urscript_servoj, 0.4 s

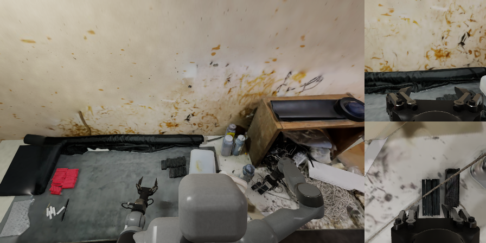R joints 18 22 -90 53 -5 43 -49, 419 -597 28, -4 8 -100, 85 53 0, 49. L joints 98 -74 -35 -130 -11 16 1, 419 222 225, 96 -12 -24, -13 -99 -2, 89. Camera -113 36 1359, 67 -2 -75, -3 -100 1
servoj([0.3174, 0.3887, -1.5691, 0.9235, -0.0930, 0.7565, -0.8465]) # right
rq_move(116) # right
servoj([1.7112, -1.2998, -0.6090, -2.2643, -0.1848, 0.2872, 0.0160]) # left
rq_move(0) # left

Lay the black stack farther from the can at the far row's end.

servoj([0.2920, 0.4046, -1.5733, 0.9045, -0.0980, 0.7524, -0.8182]) # right
rq_move(130) # right
